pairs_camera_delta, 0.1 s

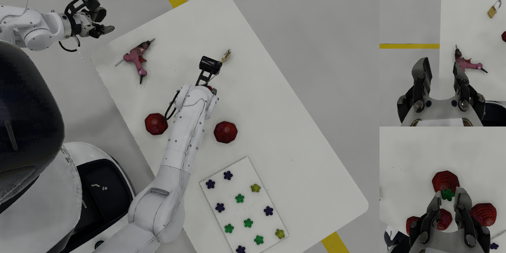R 58 -113 1089, 16 -20 97, 93 37 -7, 29. L -274 -350 1044, 69 -31 65, 53 83 -17, 55. Camera 1107, 0 -20 -98

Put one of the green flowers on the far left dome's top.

R: position x=+0 y=-8 z=+0 rotation rx=+0.3 ry=+0.3 rz=-0.6 grip=-11 | L: position x=+0 y=+0 z=+0 grip=+1
